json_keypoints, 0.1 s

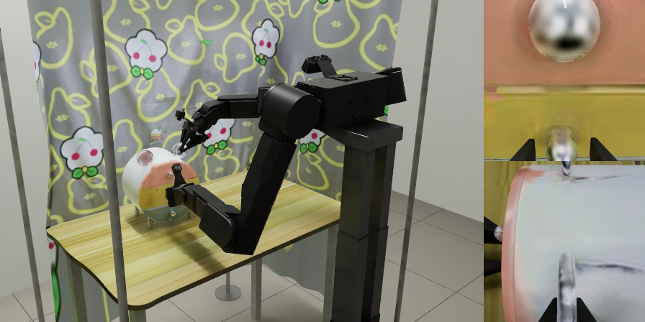R 577 156 266, 11 69 -72, 99 -15 1, 10. L 520 244 129, 92 -14 -36, -15 -99 1, 32. Camera -940 1160 878, 72 -61 -34, -65 -76 0
{"right": {"points": [563.9, 73.7, 352.2, 562.4, 158.7, 266.2, 591.6, 154.2, 266.4]}, "left": {"points": [409.1, 261.2, 172.1, 515.9, 218.4, 129.3, 523.7, 269.7, 129.0]}}

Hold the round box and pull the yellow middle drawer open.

{"right": {"points": [563.4, 74.4, 350.3, 563.9, 157.9, 263.3, 588.2, 154.4, 263.5]}, "left": {"points": [412.7, 261.2, 169.0, 519.5, 218.0, 126.0, 527.6, 270.9, 126.4]}}
